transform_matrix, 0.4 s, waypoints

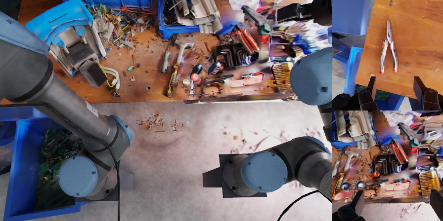R 368 -334 483, 48 2 -88, 0 -100 -2, 88. L 459 673 190, 0 -1 -100, 29 -96 0, 54. Camera -37 10 985, 31 0 -95, -2 -100 -1
right matrix: 0.880 0.003 0.475 0.368 -0.006 -1.000 0.019 -0.334 0.475 -0.019 -0.880 0.483; gripper: 0.088
left matrix: 0.957 0.289 -0.003 0.459 0.289 -0.957 -0.006 0.673 -0.005 0.005 -1.000 0.190; gripper: 0.054

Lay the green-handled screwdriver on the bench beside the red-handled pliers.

left matrix: 0.961 0.278 -0.003 0.449 0.278 -0.961 0.001 0.622 -0.002 -0.002 -1.000 0.301
